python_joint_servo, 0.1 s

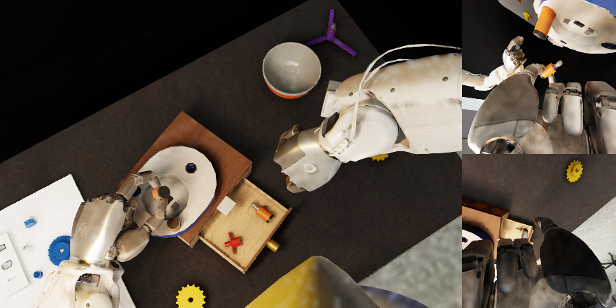R joints 144 -37 -76 117 -135 -20 19, 352 -200 157, 27 -22 -94, -7 -97 21, 27, tips -43 -76 195, -40 -113 198, -22 -78 99, -2 -81 93, 16 -87 81. L joints 79 -56 -21 103 -69 -38 14, 427 48 195, 9 -88 -46, 96 -5 28, 18, tips -41 81 188, -40 112 194, -20 79 100, 0 81 94, 18 85 83. Camera 222 31 955, 26 -15 -95, -50 -86 0
right.servo_j([2.516, -0.646, -1.325, 2.043, -2.359, -0.356, 0.339])
right.gripper.move(0.027)
right.move_thumb(-0.043, -0.076, 0.195)
right.move_index(-0.040, -0.113, 0.198)
right.move_middle(-0.022, -0.078, 0.099)
right.move_ring(-0.002, -0.081, 0.093)
right.move_little(0.016, -0.087, 0.081)
left.servo_j([1.379, -0.975, -0.369, 1.795, -1.207, -0.667, 0.243])
left.gripper.move(0.018)
left.move_thumb(-0.041, 0.081, 0.188)
left.move_index(-0.040, 0.112, 0.194)
left.move_middle(-0.020, 0.079, 0.100)
left.move_ring(0.000, 0.081, 0.094)
left.move_little(0.018, 0.085, 0.083)

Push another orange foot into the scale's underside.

right.gripper.move(0.026)
right.move_thumb(-0.043, -0.075, 0.195)
left.servo_j([1.331, -0.979, -0.336, 1.772, -1.105, -0.687, 0.296])
left.gripper.move(0.000)
